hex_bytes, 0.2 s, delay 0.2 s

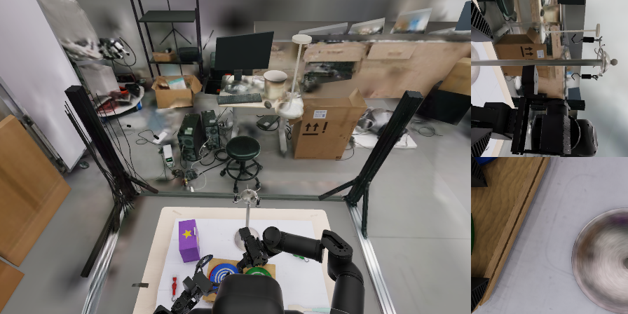R 72 1199 441, 0 100 0, 95 0 32, 94. L -58 1041 413, 66 0 75, 75 0 -66, 94. Camera 1256, 0 71 71, 100 1 0

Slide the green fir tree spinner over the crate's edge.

7CE80C7FD800800800000800800800800800800000
